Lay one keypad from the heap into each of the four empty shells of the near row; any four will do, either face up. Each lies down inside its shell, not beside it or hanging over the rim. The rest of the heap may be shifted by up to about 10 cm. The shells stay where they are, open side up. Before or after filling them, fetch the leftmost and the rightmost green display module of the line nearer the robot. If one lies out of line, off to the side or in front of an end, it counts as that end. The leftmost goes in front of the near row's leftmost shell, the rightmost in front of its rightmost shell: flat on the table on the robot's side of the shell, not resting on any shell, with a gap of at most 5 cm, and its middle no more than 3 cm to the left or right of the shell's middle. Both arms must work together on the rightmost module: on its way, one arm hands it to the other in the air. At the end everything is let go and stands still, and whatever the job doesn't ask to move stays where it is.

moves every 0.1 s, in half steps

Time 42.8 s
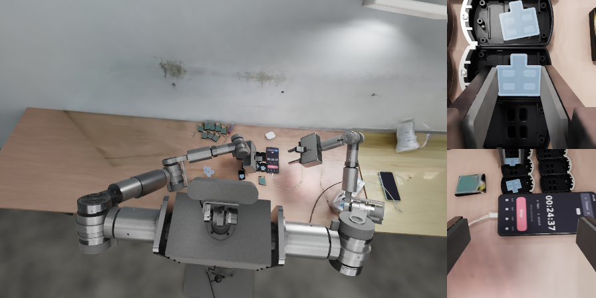C561 R588772389436576507512500599062e644757318 L551802389541591497494500400023e445736361

L504500506502502500514
L500500504502500500506
hold
hold
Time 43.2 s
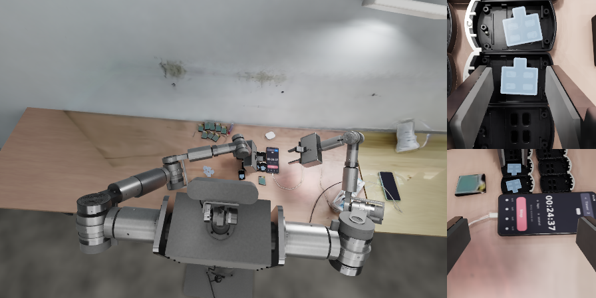C561 R588772389436576507512500599062e644757318 L552802389541591498494500400030e446735362

hold
hold
L496488500
L492476501
L474458500500504502500e490516495
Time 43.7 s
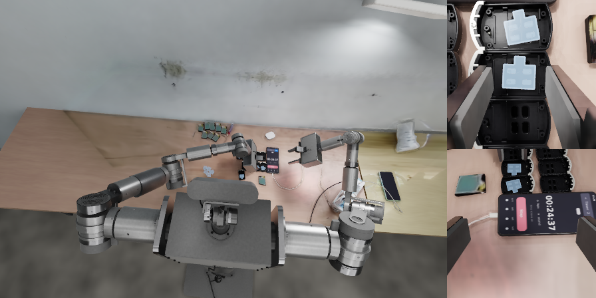C561 R588772389436576507512500599062e644757318 L551799389541591498493501400030e445734362

L458446500502506504500e482520496
L435466491505512510500
L405490490507520517500
L385504492510524521500e450532502
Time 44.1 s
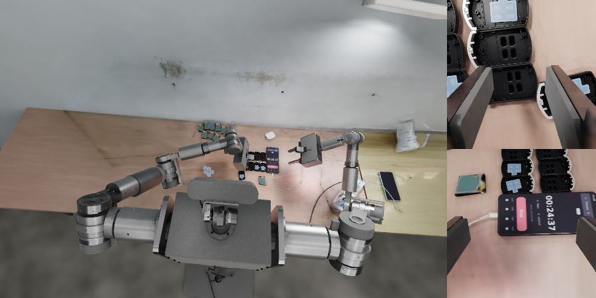C561 R588772389436576507512500599062e644757318 L536792387533594497484503401030e438737364

L377510492510526523500e451540492
L380514482506526522500
L378512486506528524500
L379512490504528524500e455530490
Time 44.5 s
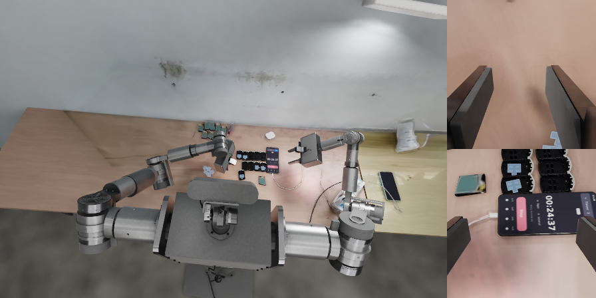C561 R588772389436576507512500599062e644757318 L506794385512599499459504409030e425743364

L383510490504526522500e462540479
L416518483499518516500
L435524491499514512500
L464526497501508506500e494534472
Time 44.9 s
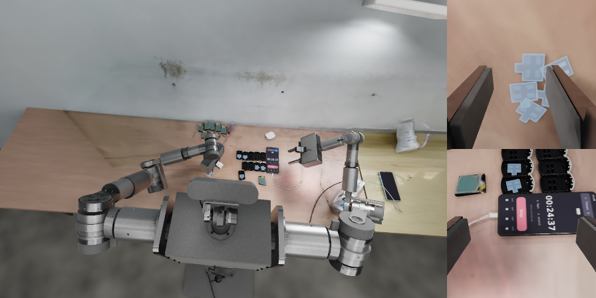C561 R588772389436576507512500599062e644757318 L490797383502600499447500415030e418748362

L486530499e511542461
L503520490
L502506496
hold
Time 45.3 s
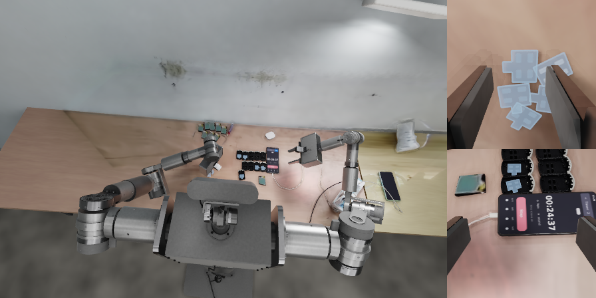C561 R588772389436576507512500599062e644757318 L488801382500600499446499416030e419754357

hold
L502504498
L502508498
L502518498502500502500e514520475
L504524498e517528466
L507522489
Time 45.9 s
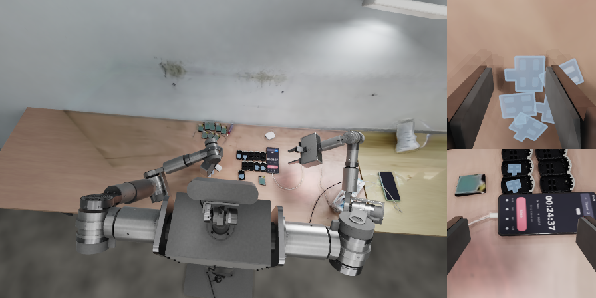C561 R588772389436576507512500599062e644757318 L489804383499600501446500416030e421757354

L501514494
L500508498
L500504500e510514481
L500502500500500500488e511512483
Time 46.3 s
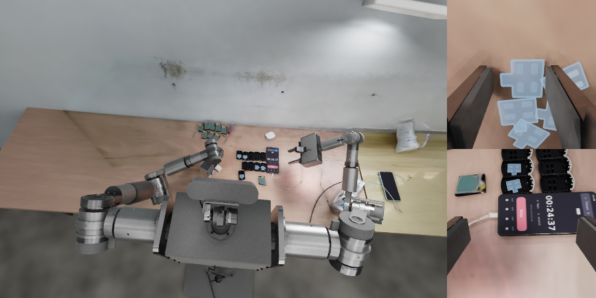C561 R588772389436576507512500599062e644757318 L488806383499600501446500416027e422758351

L503502494500498498488
L500502500500500500495
L500502500500500500495
L502500500500500500495
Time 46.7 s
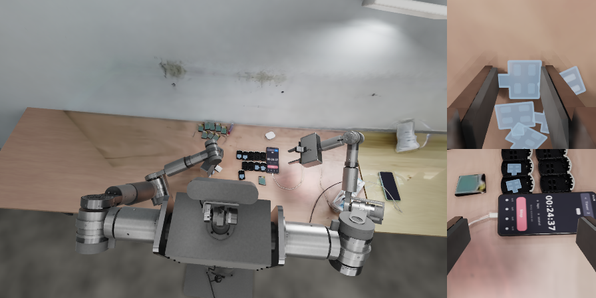C561 R588772389436576507512500599062e644757318 L489806382500600500447500415023e422759351

L500500500500500500505
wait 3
L500500498500500500514
L500500500500500500506
L500502500
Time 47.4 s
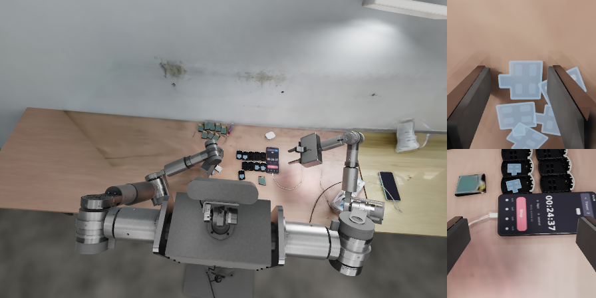C561 R588772389436576507512500599062e644757318 L489806382500600501447500415031e423759350

L500504500
L500502500500500500488e509508487
L500502500500500500488e511510485
L504502498500500498495
